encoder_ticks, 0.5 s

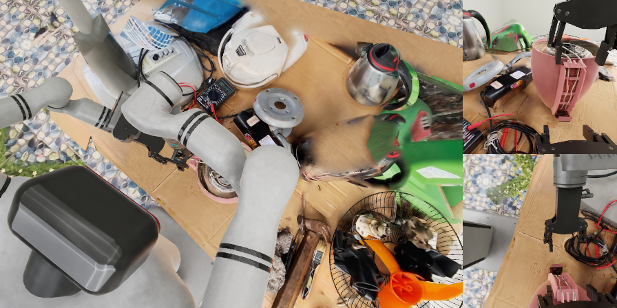R joints 96 109 -135 -67 -100 -89 160, 262 44 194, 1 -3 -100, 97 25 0, 60. L joints -3 -92 121 71 63 52 -74, 259 112 91, 23 -80 -55, -96 -28 2, 59. Camera 158 -155 960, 20 14 -97, 57 -83 0
3141,3292,513,1286,914,1037,3865,60,2013,1002,3426,2856,2767,2637,1204,59

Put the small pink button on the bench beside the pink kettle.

3141,3292,513,1286,914,1037,3865,60,2160,1331,3235,2878,2603,2876,1212,59
